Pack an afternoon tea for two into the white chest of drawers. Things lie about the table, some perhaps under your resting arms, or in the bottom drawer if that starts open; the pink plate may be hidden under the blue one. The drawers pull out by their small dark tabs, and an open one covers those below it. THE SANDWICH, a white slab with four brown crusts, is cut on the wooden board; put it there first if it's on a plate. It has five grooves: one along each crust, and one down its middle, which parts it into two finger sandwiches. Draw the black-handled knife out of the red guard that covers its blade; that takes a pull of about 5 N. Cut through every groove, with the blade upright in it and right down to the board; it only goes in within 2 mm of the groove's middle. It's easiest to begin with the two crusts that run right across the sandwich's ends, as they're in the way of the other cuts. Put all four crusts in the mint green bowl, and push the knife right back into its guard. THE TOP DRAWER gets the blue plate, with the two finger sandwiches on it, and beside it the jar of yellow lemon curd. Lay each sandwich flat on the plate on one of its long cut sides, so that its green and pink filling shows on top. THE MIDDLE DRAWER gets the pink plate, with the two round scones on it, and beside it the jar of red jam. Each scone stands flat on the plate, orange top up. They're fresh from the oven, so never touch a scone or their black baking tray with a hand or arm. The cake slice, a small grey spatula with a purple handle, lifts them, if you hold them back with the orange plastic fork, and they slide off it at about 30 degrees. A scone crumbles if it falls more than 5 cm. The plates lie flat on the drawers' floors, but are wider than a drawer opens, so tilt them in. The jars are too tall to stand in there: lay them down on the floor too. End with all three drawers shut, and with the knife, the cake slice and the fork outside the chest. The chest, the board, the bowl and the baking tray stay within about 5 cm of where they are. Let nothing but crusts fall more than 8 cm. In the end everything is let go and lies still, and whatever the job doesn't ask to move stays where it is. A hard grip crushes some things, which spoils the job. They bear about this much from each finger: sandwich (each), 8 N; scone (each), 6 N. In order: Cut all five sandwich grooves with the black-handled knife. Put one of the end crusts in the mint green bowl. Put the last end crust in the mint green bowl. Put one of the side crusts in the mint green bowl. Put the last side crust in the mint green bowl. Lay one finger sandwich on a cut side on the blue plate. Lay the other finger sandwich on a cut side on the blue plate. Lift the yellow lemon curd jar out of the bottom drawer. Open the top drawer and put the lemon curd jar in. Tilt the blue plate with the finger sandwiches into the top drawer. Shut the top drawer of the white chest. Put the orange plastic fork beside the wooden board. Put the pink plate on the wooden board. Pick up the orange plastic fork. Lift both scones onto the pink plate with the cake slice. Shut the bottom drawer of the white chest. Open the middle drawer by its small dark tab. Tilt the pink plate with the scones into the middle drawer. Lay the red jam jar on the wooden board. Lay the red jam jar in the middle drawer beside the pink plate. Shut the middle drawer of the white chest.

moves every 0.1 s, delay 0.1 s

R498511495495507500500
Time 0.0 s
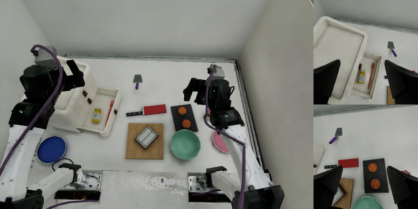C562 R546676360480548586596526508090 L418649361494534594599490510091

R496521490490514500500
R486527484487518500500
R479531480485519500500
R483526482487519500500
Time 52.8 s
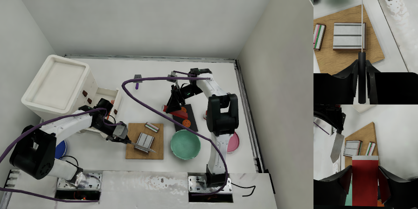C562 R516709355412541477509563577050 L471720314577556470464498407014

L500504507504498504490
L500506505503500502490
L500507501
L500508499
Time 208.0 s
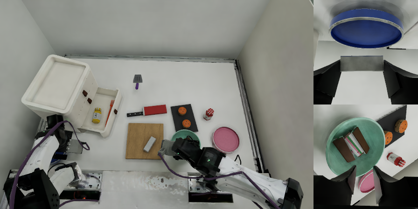C562 R541715311484582554516448584033 L374726309452588504498503400079

L494503496496499503500
L494502496496499503500
L494502496496499503500
L494502496496499503500
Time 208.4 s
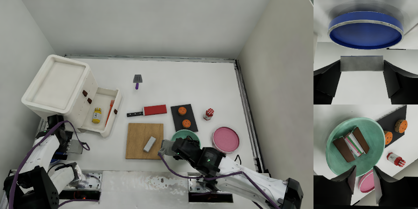C562 R541715311484582554516448584033 L374727309452587503498502400079

L495502496496499502500
L497501498
hold
hold
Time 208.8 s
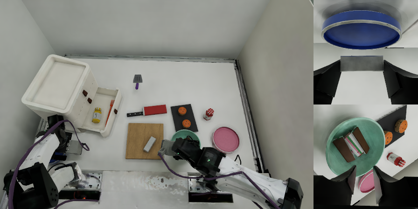C562 R541715311484582554516448584033 L373727308450587499500499400079

hold
hold
hold
L498505506504501502500
L496510512507501503500
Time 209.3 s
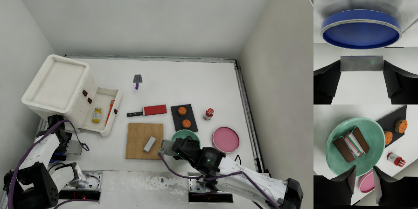C562 R541715311484582554516448584033 L372727308450586498500498400079

L497517510507501503500
L498519507505501502500
L501519500501501501500
L502518495498501499500
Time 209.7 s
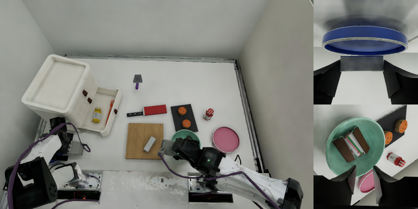C562 R541715311484582554516448584033 L372733309448585502499501400079

L502511496
L501506497
L501501500500500500514
L501501499500500500512
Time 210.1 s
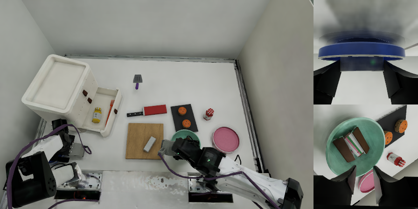C562 R541715311484582554516448584033 L372736308448586501498500400080

L502501498500500500510
L502501497
L502501497
L501501498
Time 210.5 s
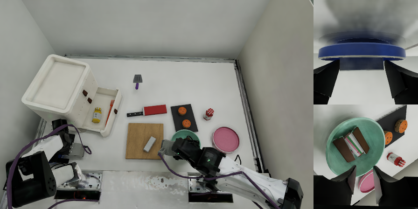C562 R541715311484582554516448584033 L372736308448585501498500400090

hold
hold
hold
L504485493497499499500
L508471487494498498500
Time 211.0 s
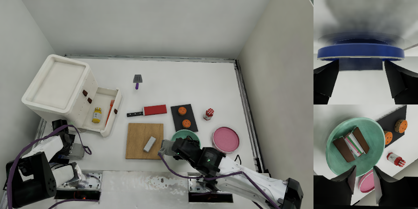C562 R541715311484582554516448584033 L372736308448585501498500400090

L507462494497499499500
L505459506501500500500
L503474504
L503487500
